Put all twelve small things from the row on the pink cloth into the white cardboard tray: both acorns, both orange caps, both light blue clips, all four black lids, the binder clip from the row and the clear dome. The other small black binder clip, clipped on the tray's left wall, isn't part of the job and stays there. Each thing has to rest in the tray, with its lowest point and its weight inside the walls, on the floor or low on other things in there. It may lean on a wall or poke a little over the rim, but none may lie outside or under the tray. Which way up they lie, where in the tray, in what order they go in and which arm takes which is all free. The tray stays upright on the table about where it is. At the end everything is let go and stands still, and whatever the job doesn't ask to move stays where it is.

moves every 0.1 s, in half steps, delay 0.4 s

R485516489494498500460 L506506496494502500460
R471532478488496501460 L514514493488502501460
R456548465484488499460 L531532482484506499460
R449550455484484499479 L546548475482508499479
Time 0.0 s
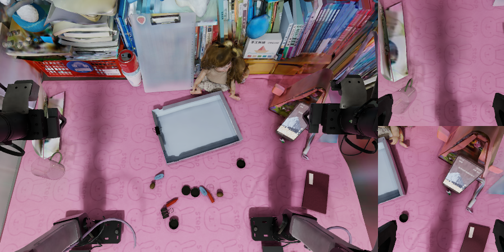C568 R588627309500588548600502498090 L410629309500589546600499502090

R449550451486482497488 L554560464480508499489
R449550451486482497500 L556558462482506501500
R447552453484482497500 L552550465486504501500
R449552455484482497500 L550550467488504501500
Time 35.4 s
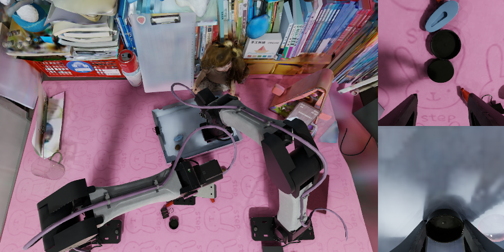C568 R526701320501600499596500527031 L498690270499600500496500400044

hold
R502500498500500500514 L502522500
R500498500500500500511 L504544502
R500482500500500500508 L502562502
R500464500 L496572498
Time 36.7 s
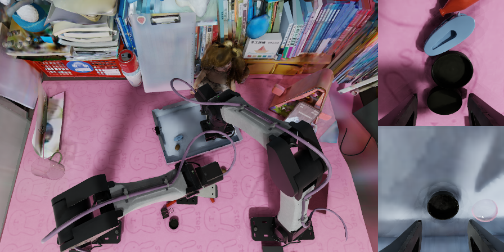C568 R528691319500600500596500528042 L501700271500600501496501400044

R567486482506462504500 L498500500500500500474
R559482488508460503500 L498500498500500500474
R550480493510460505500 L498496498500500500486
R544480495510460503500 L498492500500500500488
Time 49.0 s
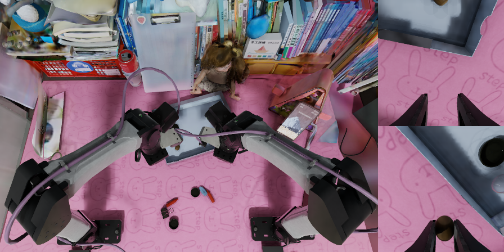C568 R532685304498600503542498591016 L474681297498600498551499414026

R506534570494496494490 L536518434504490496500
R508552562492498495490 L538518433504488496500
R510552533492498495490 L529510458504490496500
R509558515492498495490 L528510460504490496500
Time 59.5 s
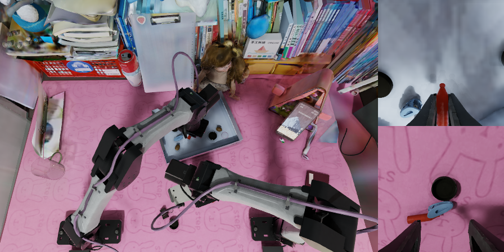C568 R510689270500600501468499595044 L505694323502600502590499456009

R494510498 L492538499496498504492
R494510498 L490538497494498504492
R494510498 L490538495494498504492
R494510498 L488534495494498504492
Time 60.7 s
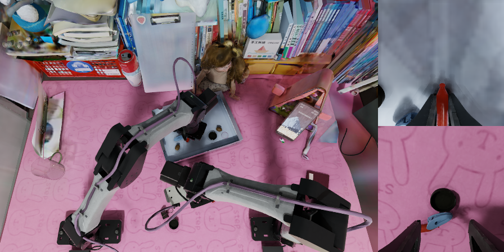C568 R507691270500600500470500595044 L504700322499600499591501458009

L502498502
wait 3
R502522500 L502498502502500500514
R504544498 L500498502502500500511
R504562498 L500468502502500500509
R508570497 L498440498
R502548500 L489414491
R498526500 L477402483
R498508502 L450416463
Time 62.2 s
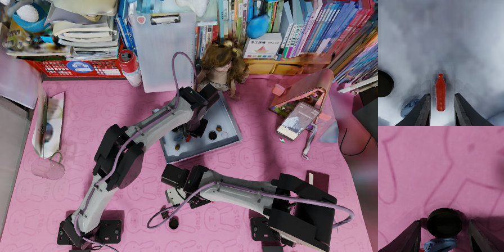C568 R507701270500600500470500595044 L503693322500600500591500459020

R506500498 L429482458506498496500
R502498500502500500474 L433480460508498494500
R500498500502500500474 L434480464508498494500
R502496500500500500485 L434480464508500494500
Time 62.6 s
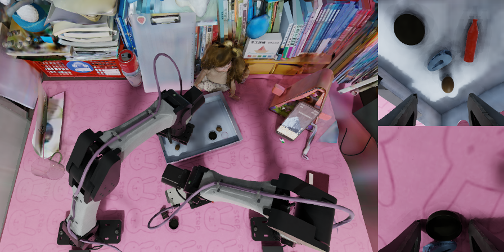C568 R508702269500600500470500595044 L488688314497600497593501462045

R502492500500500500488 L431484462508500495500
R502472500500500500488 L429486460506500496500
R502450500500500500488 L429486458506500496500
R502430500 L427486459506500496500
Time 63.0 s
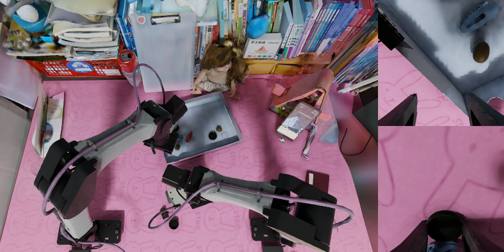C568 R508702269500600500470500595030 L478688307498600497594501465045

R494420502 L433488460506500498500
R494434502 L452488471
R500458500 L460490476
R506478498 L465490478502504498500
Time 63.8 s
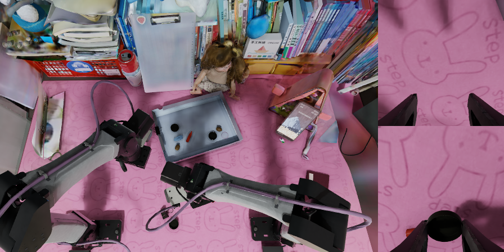C568 R508692269500600500470500595030 L457688296499600499596500471045

R492484503 L481482481
R492488503 L479482477498502502500
R496494502 L476484475
L476484475
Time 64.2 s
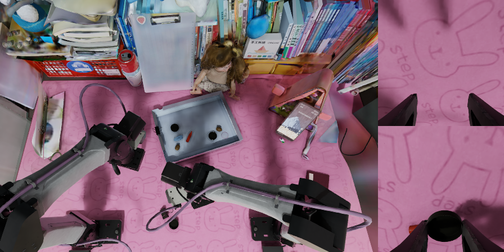C568 R509691269501600499470501595030 L453686294500600501596500472045

L481488477
L487490479
L489494481
L491494483
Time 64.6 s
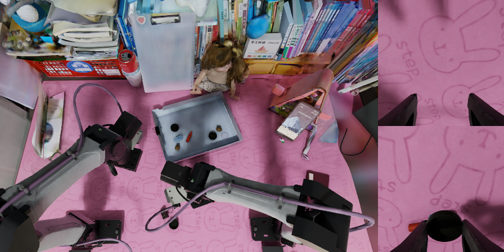C568 R508690269500600500470500595030 L451685293501600501596500473045

L491494483
L491494485
L493494486
L495498490
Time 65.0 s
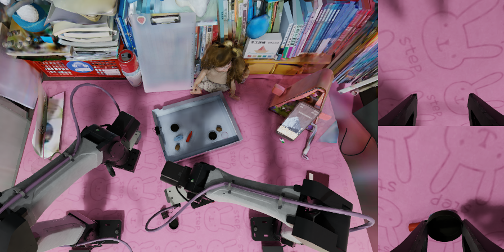C568 R508690269500600500470500595030 L451684293500600501596500473045

L498500494
hold
hold
hold
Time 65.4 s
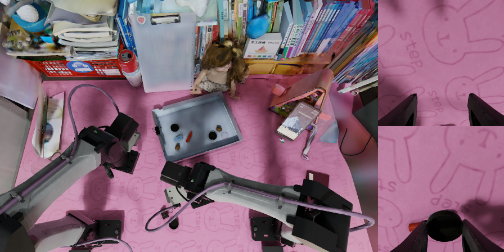C568 R508690269500600500470500595030 L450683291500600500596500471045

hold
R504494528 L506500496
R510486556500504500490 L513502489502498498500
R515484579500510498490 L528504470502496498500
R524492589500514496490 L543504453502492498500
R527506582497514492490 L553504447502490498500
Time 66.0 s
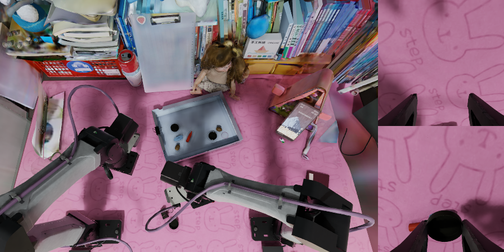C568 R508690269500600500469500595030 L449683291500600499596500471045

R531514578495512490490 L555504446502484498500
R529514580495512490490 L553506449502482498500
R527512582495514492490 L553508447502480498500
R527512582496514494490 L555508446502480498500
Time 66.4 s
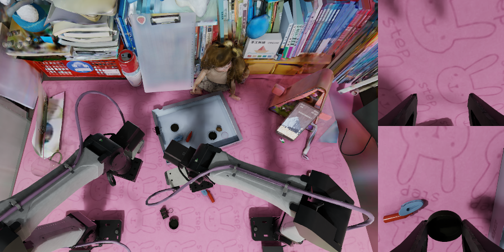C568 R508685284496600502478497598030 L455684283499600499595500468045

R527512580496514494490 L555506446502478498500
R529514578494514492490 L555506448502478498500
R527514578494516492490 L555508448500478498500
R527514578494516492490 L555510448500478498500
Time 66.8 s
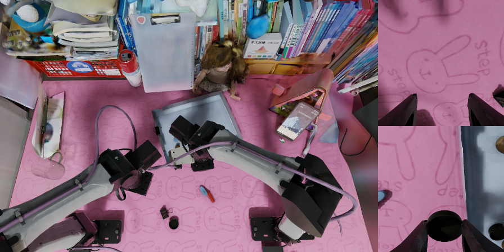C568 R511685299497600503488497599030 L463685273499600499595501470045

R529516576494516492490 L559510448500480500500
R530532568492516493490 L563508448500480498500
R530548562492516493490 L567504450502480496500
R526548534492510493490 L552502469502480496500
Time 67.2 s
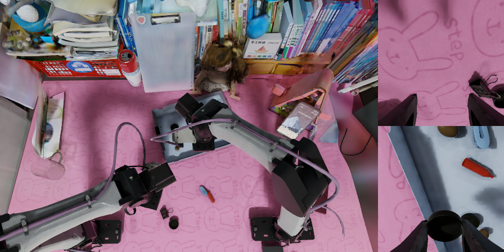C568 R513685312497600503497497600030 L470685264500600500596500473045

R519556515492510493490 L548504471502482496500
R512558505494510494490 L544508473500482496500
R508562505496512496490 L546510469500486498500
R508558501496510496490 L537506478500488498500
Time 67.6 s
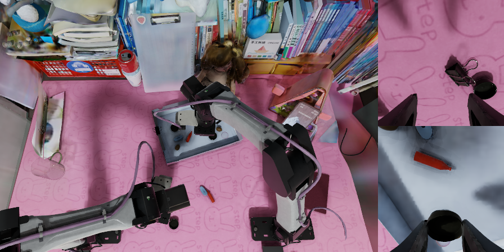C568 R516687324498600503506497600030 L477687255499600499597501475045

R510552497496510496490 L535506484500488496500
R512546497496510496490 L531506486500490496500
R512544497496510496490 L531508484500492498500
R512544495496510496490 L531508484500492498500
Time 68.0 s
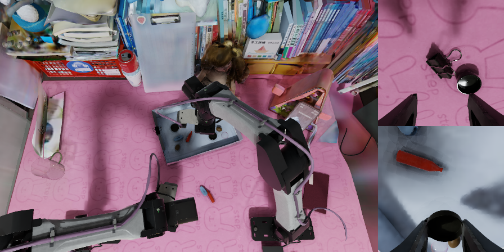C568 R516692326499600502510498599030 L482688249499600500598501480045

R512544495494510494490 L529508486500492498500
R514544495494510494490 L527506486500492498500
R514544495494510494490 L527506486500494498500
R512540495496508496490 L525506488500494498500
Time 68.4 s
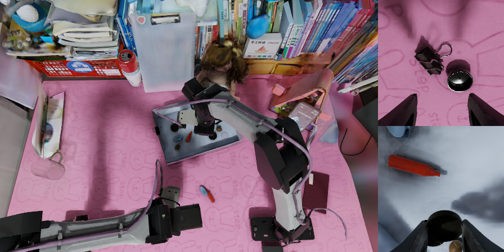C568 R516694326498600503513498599030 L484689247499600500598501482045

R514536495496506496490 L522504493
R514534493494506494490 L518504497
R514530493494504494490 L516502499
R514530495494504494490 L516502499
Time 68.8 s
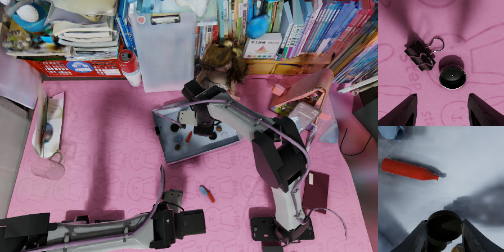C568 R516696327498600502516498599030 L486690245499600500599501483045

R514530495494504494490 L516502499
R512526495496504496490 L516502499
R510516497 L512502499
R506506498 L506502498
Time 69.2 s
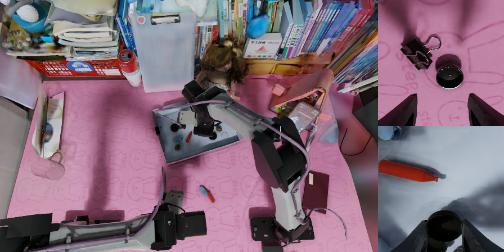C568 R516697326499600502517498599030 L487690245500600500599500484045

hold
hold
hold
hold
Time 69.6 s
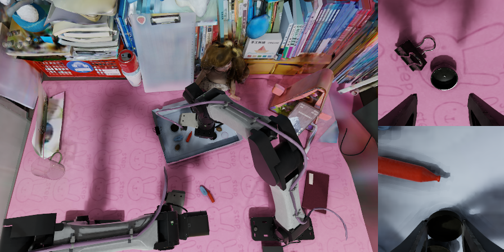C568 R517701326500600500518500598030 L488691245500600500599500485045

hold
R500498500500500500514 L502522496
R500498500500500500511 L501544492
R500468500500500500508 L499562492
R500438500 L494570496
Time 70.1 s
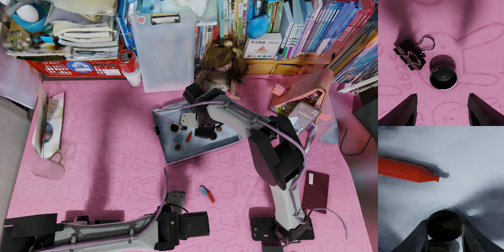C568 R518701326500600500519500598030 L489691244500600500599500486045

R500410500 L496548500
R498388504 L500526500
R516384493 L498508500
R533386480 L492506501
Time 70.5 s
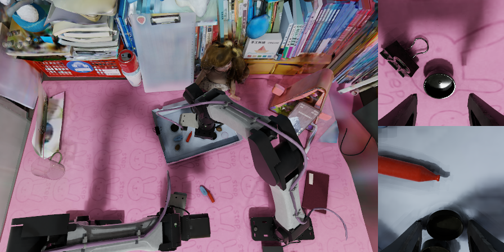C568 R518700325501600499519501598041 L489698243499600500599501485045

R560414466500504500500 L488506501
R575442457500506500500 L486506499
R585470450498506498500 L488504499
R583482453500506500500 L492502501
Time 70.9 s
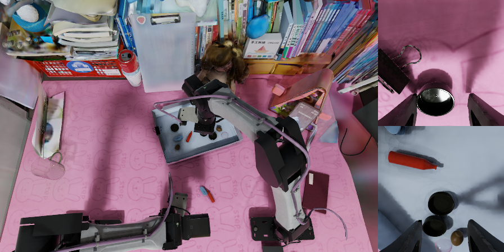C568 R518688326500600500519500598041 L490700243501600500599499485045

R574484463504504502500 L496500500500500500473
R572482469508504503500 L498500500500500500473
R568480474510502505500 L496496500500500500486
R570482473510502505500 L498494500500500500488
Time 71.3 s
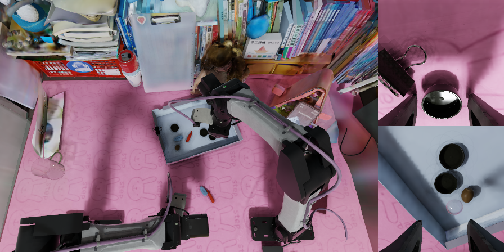C568 R532683318502600496526503597041 L489701243500600500599500485045

R570484473508502505500 L498472500500500500488
R570486473508502503500 L498452500500500500488
R570488471508502503500 L498430500
R570488469508502503500 L504416500
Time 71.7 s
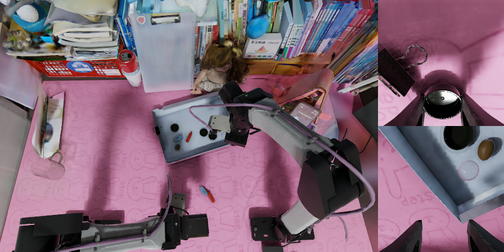C568 R545683311502600496531503595041 L489701243500600500599500486031

R564488472508500503500 L502438500
R557488476506500502500 L496464500
R541490483506496502500 L492484499
R533490488506496502500 L496490500
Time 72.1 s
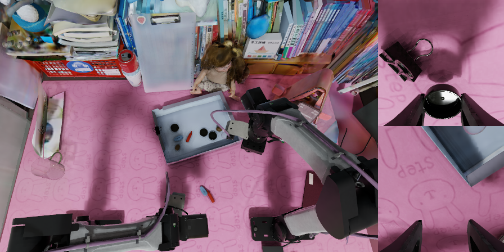C568 R558683305501600497537502593041 L489694243501600500599499486031

R527488488506496502500 L502490500
R523486490506498502500 L506490500
R520486493506498502500 L506492500
R516484493 L504496500
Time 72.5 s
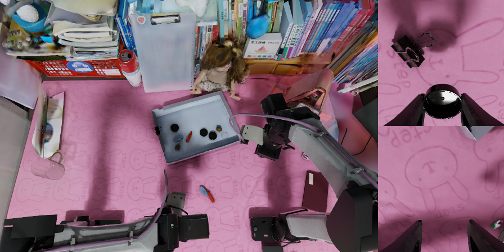C568 R566683301501600498540502592041 L488691243500600500599500486031

R514484493
R511480491502498500500
R511480489
R509480487500498500500
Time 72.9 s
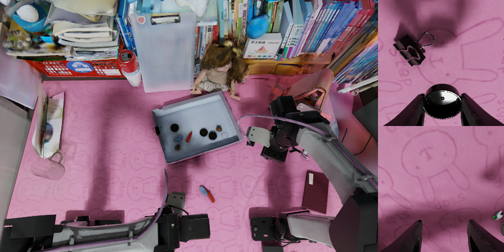C568 R571682300501600499542501591041 L489690243500600500599500486031

R507482490
R503482492
R500484494
R500486494
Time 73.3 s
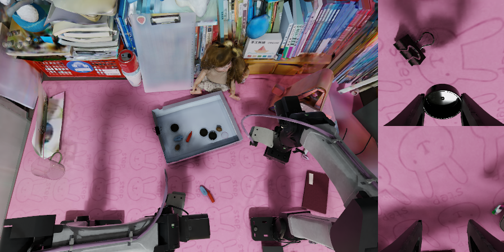C568 R573681299501600499543500590041 L489690243500600500599500486031

R500486496
R500486496
R500488498
R500490500
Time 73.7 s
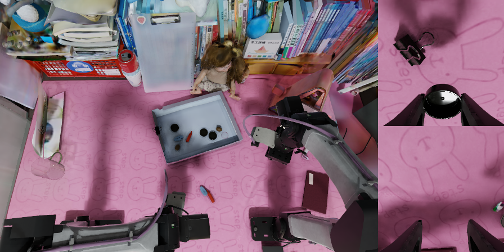C568 R573681299501600499543501590041 L489690243500600500599500486031

R500494502
R498496504
R498496504
R500498504
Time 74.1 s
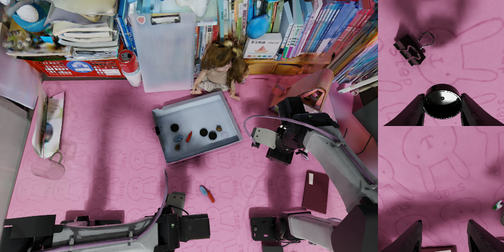C568 R573680298501600499542500591041 L489690243500600500599500486031

hold
hold
hold
R500500502502502500487 L504492530
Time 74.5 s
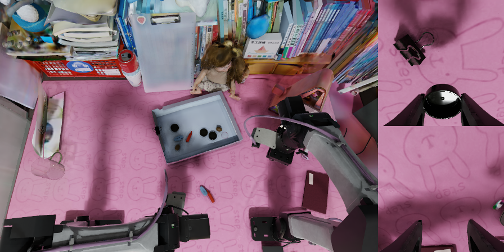C568 R573679298501600500542500591041 L489690243500600500599500486031

R500500502502504500487 L508484558
R500500502502506500493 L509484582
R500500502500510500500 L506488588500502504490
R498502500500512500500 L497502584501506508490
R498502500500514500500 L495512582499506510490
R498502500500514500500 L493518583499508512490
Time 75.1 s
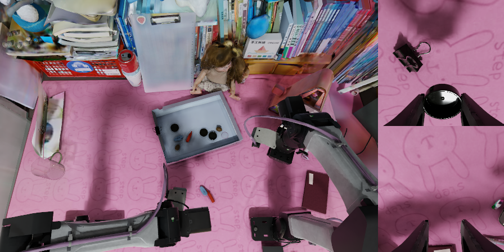C568 R573679298501600500542500591029 L491687250504600500599496489031

R496502498500514500500 L497516584497508510490
R492504497500514500500 L499514582497508510490
R490504497500514500500 L499514582497506508490
R484506493500516500500 L497516580497506510490
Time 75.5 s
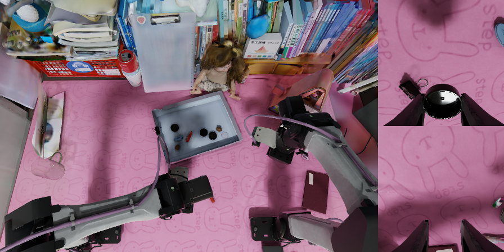C568 R573679298501600500546500589029 L493685265504600501600496492031

R475508488500514500500 L497518580497506510490
R463512482500514500500 L497518580497506510490
R454516475498514500500 L497518580495506510490
R440524468498516500500 L495518580495506510490
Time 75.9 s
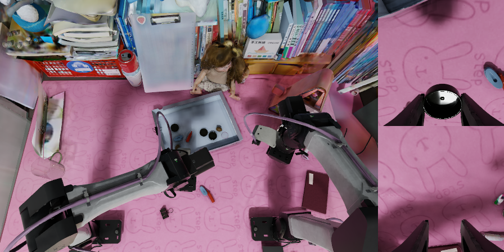C568 R573679298501600500552499585029 L496684280504600502600496493031

R428526465498518500500 L495520582495504510490
R421526461498518502500 L495522578495504510490
R419526463500522502500 L495522578493504510490
R419526463500524502500 L495524576493504510490
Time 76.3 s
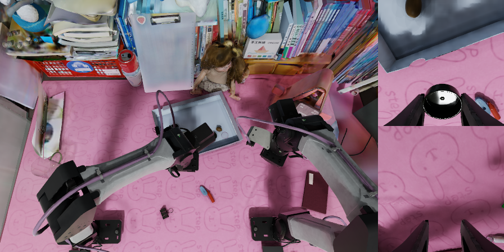C568 R566679295501600501555499584029 L498684294504600503600496494031

R419526463500524502500 L493524577493504510490
R420526465500524502500 L491526575493502510490
R419530463498524500500 L491526575491502511490
R419534461496524500500 L491536573491502511490
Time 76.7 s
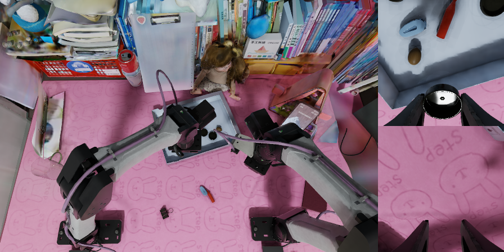C568 R553682289501600500558499582029 L501683310505600503600496496031

R419534461496526498500 L488544571489502511490
R418530465498526500500 L485568547489502513490
R414528469500524502500 L484584527487502513490
R416524473500524502500 L480588501487502513490
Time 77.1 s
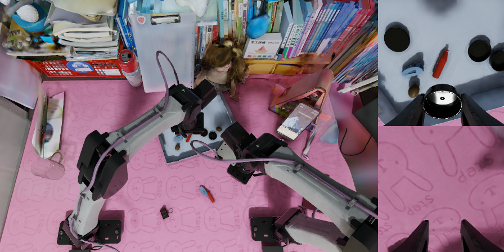C568 R540684283500600501562499579029 L503682325505600505600495498031

R424522479500522502500 L486578497491502509490
R437520480500520502500 L488566499494502506490
R457516489500516502500 L490556501494502504490
R465516488500512502500 L492548503
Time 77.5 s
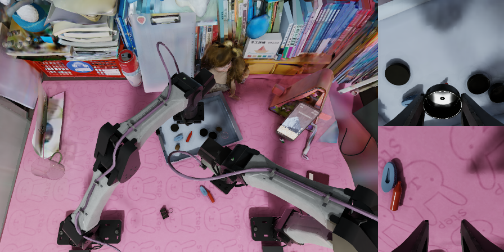C568 R528687277501600500567499574029 L503689332503600502600498499031

R467516490500510502500 L490548501496502504490
R465516486500508500500 L488550499494500506490
R467516488500506500500 L486550497492500506490
R471516490500506500500 L488546499494500506490
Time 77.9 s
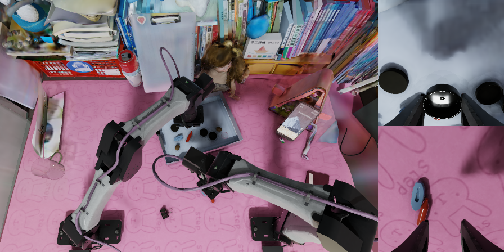C568 R521688275500600501572499570029 L503693331502600502600498499031

R473516492 L486548497494500506490
R475516492 L486550497492500506490
R473516490500504500500 L486550495492500506490
R479516491 L486546495492500506490
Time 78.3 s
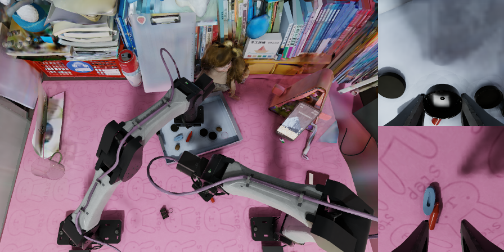C568 R518689273500600501573500568029 L503694332503600502600498499031

R486514495 L486546495492500506490
R490514497 L484546493492500506490
R490514497 L484546493492500506490
R490514497 L484544493493500508490
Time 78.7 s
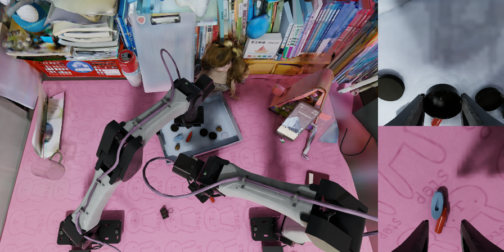C568 R515689272500600501574500567029 L503694332503600503600497499031

R492514497 L488534497494500506490
R492512497 L492524499496500504490
R494506498 L496510500
hold
